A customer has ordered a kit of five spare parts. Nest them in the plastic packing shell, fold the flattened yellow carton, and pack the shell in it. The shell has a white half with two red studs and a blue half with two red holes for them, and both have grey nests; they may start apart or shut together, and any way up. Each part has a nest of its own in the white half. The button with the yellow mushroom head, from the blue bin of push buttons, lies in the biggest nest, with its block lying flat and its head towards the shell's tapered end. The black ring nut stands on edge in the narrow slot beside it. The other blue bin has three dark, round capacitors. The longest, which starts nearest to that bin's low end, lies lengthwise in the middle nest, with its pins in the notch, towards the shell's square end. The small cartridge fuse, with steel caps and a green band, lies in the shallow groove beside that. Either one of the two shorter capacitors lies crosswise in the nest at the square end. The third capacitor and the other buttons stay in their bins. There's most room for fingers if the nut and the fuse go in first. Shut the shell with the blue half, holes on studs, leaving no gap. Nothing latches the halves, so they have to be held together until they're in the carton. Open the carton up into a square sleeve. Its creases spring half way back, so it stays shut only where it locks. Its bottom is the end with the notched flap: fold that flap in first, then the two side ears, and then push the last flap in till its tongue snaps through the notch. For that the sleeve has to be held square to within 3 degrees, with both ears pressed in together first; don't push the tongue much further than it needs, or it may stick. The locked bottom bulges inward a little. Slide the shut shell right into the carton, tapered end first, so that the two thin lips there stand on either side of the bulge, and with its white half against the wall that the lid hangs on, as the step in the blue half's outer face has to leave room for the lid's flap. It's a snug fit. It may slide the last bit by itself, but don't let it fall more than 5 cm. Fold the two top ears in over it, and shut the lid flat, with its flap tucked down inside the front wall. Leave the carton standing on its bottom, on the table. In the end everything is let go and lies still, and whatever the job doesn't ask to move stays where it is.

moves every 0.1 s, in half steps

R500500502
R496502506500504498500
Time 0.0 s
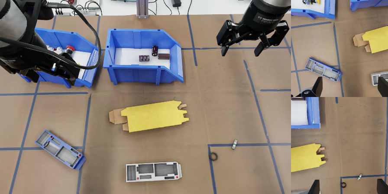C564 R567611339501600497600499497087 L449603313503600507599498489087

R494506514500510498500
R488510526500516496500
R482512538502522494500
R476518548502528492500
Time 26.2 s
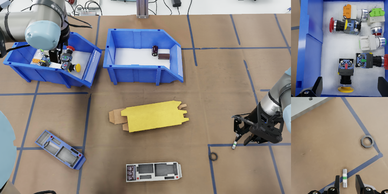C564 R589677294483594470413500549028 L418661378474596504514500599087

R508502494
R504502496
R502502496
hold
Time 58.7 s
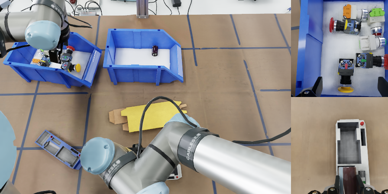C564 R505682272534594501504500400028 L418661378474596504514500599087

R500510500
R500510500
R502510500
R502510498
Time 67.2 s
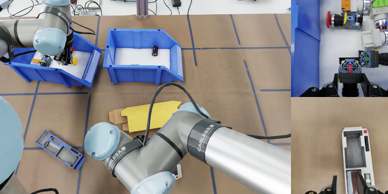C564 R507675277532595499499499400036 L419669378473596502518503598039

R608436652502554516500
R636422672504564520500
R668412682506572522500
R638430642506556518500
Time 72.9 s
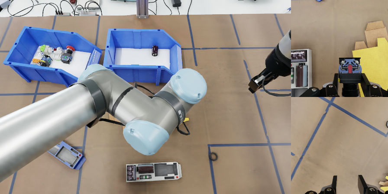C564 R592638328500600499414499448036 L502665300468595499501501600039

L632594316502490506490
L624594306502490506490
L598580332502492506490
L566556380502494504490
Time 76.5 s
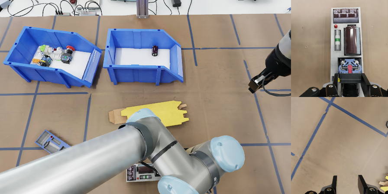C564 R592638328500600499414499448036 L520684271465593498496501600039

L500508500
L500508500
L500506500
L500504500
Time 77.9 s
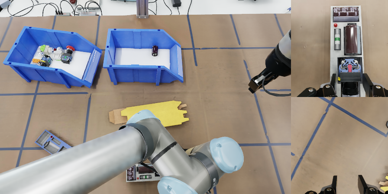C564 R592638328500600499414499448036 L519685271464593498497500600046

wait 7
L500488502
L500476502
L500464500
L500458500
L500454500
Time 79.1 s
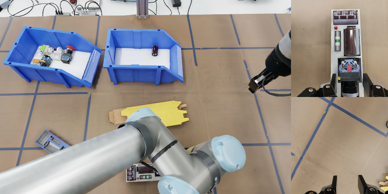C564 R592638328500600499414499448036 L519682271464593498497501600046

L500454500
L500452500
L500450500
L500450500
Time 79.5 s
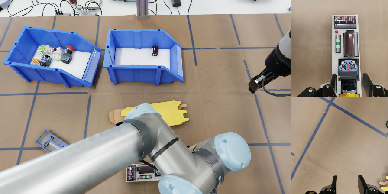C564 R592638328500600499414499448036 L519676271464593498497501600046

L500448500
L500454500
L500454500
L500454500
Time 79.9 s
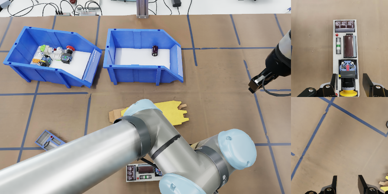C564 R592638328500600499414499448036 L519671271464593498497501600046

L500452500
L500458500
L500468500
L500480500
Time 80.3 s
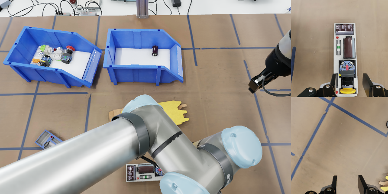C564 R592638328500600499414499448036 L519666271464593498497501600046

L500488500
L500494500
L500496500
hold
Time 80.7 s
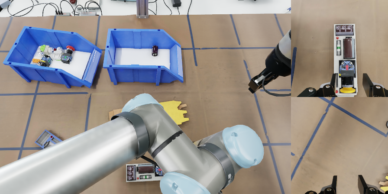C564 R592638328500600499414499448036 L519665271464593498497501600046

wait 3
L506506500498500496500
L520520500492502490500
L542542500482506476500
L568566502472510462500
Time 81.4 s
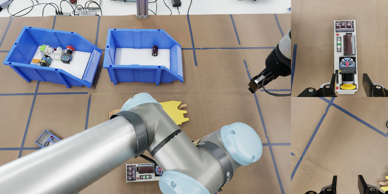C564 R592638328500600499414499448036 L522666271469595496497504600046

L594584506464514446500
L620592514460520430500
L638588524460526416500
L650576536464530404500
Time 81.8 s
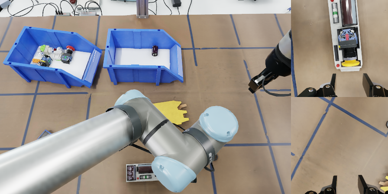C564 R592638328500600499414499448036 L535676272494598481508519598046

L652556546472534396500
L644534556480536392500
L630512560490536392500
L610494562498534396500
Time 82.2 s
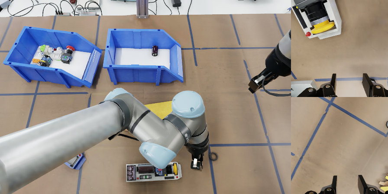C564 R592638328500600499414499448036 L553682278533590470531520593046

L586480558506530406500
L564476550508526422500
L542478536508518442500
L524484522506512462500
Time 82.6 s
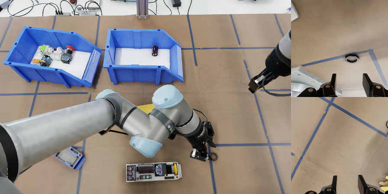C564 R592638328500600499414499448036 L562679285558575467545505589046

L512492512504506478500
L504498506502504488500
hold
hold
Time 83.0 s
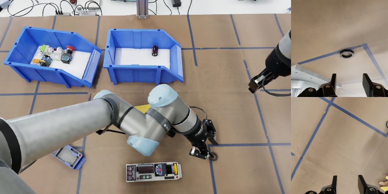C564 R592638328500600499414499448036 L563678286562571467548500588046

L500504500
L500504498
hold
hold
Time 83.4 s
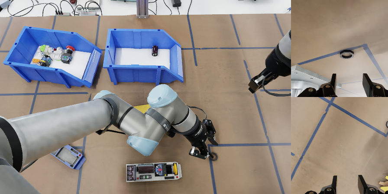C564 R592638328500600499414499448036 L563678286562571466548500588046

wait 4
L506508496
L514516492
L514516492
L518522490
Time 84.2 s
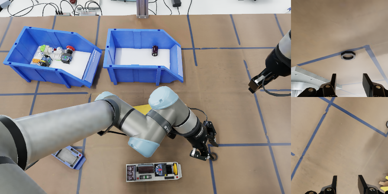C564 R592638328500600499414499448036 L564680285562571466548500588046

L520526490
L522532490
L520528490
L518532492
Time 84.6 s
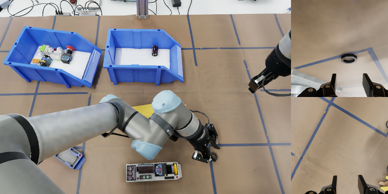C564 R592638328500600499414499448036 L567683283562571466548500588046

L514536494
L510538496
L508542500
L504544500
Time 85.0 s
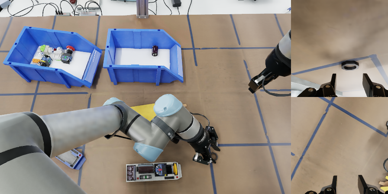C564 R592638328500600499414499448036 L568688283562571466548500588046

L504536502
L502524502
L502514502
L500506502500500500468
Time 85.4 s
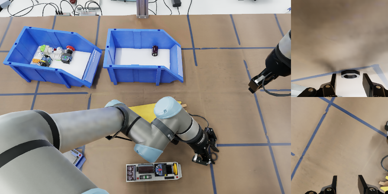C564 R592638328500600499414499448036 L568691283562571466548500588046

L500502502500500500468
L500502502500500500468
hold
L500500502500498500484
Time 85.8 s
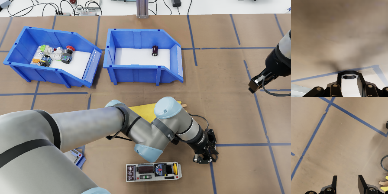C564 R592638328500600499414499448036 L568691283562571466548500588029

L500500502500500500485
L500500502500500500485
L500500500500500500485
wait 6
L500488500
L500476500
L500470500
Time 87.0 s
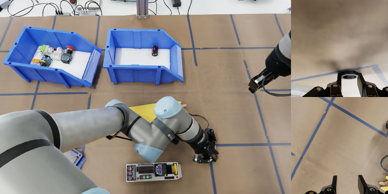C564 R592638328500600499414499448036 L568691283562571466548500588029

L500460500
L500456500
L500452500
L500448500
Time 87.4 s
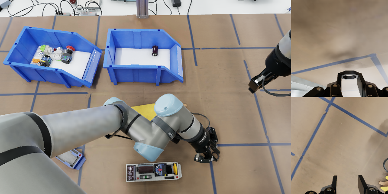C564 R592638328500600499414499448036 L568686283562571466548500588029

L500452500
L502450502
L502450502
L502456502
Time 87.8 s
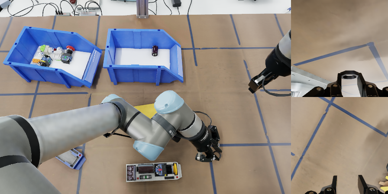C564 R592638328500600499414499448036 L568681283562571466548501588029

L502468502
L502478502
L502486502
L502490502
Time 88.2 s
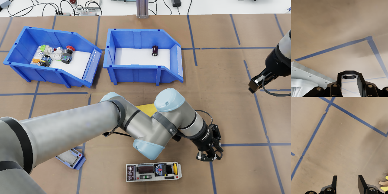C564 R592638328500600499414499448036 L568678283562571466548500588029

L502492502
L502494502
L500496500
hold
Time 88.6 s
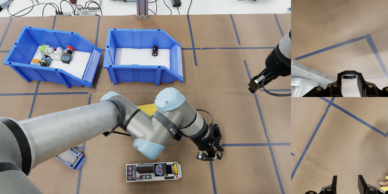C564 R592638328500600499414499448036 L568677283562571466548500588029

hold
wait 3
L498504496502500502490
L494506490506502504490
L488510480514508510490
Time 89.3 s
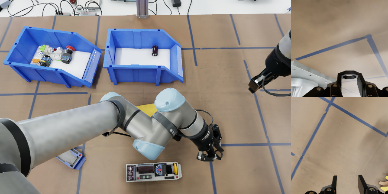C564 R592638328500600499414499448036 L568677283562571466548500588029

L478514466524512514490
L466518454534520520490
L454522444542524526490
L440520438550530532490
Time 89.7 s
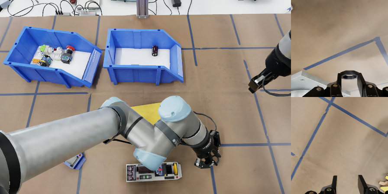C564 R592638328500600499414499448036 L564680277554580472554493584029

L426516436558536536490
L412510436566540540490
L398500440570544544490
L386490446576546546490
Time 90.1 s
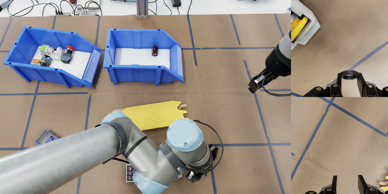C564 R592638328500600499414499448036 L556681270539591485566483573029

L376474454578548548490
L370460462580550548490
L366444472580550550490
L366430480580550550490
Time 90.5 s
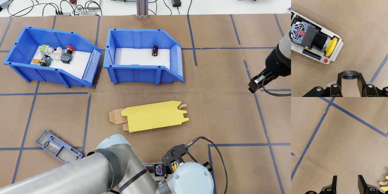C564 R592638328500600499414499448036 L539677264517597514585478548029

L366416486578548550490
L372406492576544548490
L378398494572542544490
L388396496568538542490
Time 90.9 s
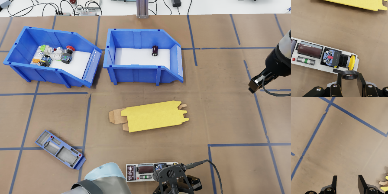C564 R592638328500600499414499448036 L524667263504590543596484524029

L400396498562534538490
L412402498556528534490
L426412498546524528490
L440428498538518522490
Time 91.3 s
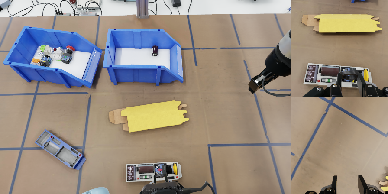C564 R592638328500600499414499448036 L512655263498577563599494509029

L458446498526512516490
L474466498518508510490
L486480500510504506490
L492490500506502504490
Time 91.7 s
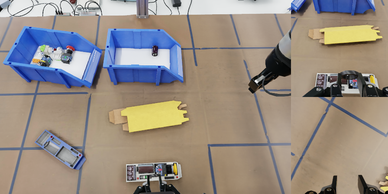C564 R592638328500600499414499448036 L509650263497572570600499505029

L496496500
hold
hold
hold
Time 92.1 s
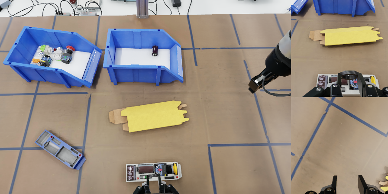C564 R592638328500600499414499448036 L508650263497571571600500505029

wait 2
L510512502
L532546504
L560592506
L582642506
L590678504
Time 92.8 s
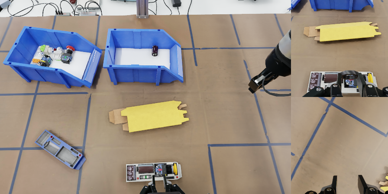C564 R592638328500600499414499448036 L514659263497571571600500505029

L582688500
L562662498
L540616496
L524570498
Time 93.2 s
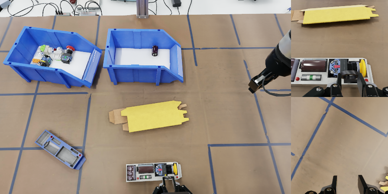C564 R592638328500600499414499448036 L522679263497571571600500505029

L512538498
L508518500
L504508500
L504502500
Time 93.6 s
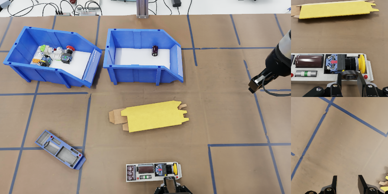C564 R592638328500600499414499448036 L523682263497571571600500505029

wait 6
L500496502
L500494504
L502498504
L500502502
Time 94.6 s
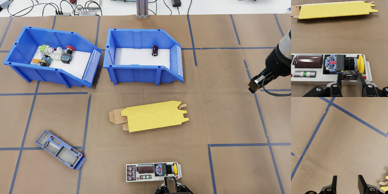C564 R592638328500600499414499448036 L523682263497571571600500505029

L500506502
L500508500
L500510500
L500510500
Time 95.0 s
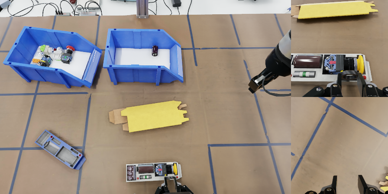C564 R592638328500600499414499448036 L523682263497570571600499505029

L500510500
L500510500
L500510500
L500510500
